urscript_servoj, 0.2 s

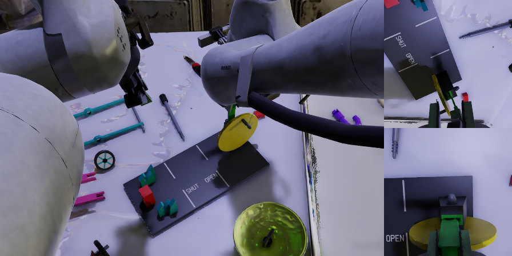R joints 28 24 1 -108 5 145 -11, 604 37 170, 18 17 -97, 60 -80 -2, 20. L joints 40 -33 -47 -140 -36 129 -93, 486 203 326, 29 -8 -95, 91 33 25, 22. Camera -8 13 846, 62 13 -78, 9 -99 -9
servoj([0.4875, 0.4198, 0.0156, -1.8804, 0.0846, 2.5279, -0.1936]) # right
rq_move(196) # right
servoj([0.7065, -0.5764, -0.8272, -2.4375, -0.6351, 2.2564, -1.6277]) # left
rq_move(191) # left

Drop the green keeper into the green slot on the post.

servoj([0.5098, 0.4202, -0.0038, -1.9147, 0.0556, 2.5839, -0.1545]) # right
rq_move(255) # right
servoj([0.7017, -0.5513, -0.8137, -2.4059, -0.6331, 2.2568, -1.5801]) # left
rq_move(192) # left
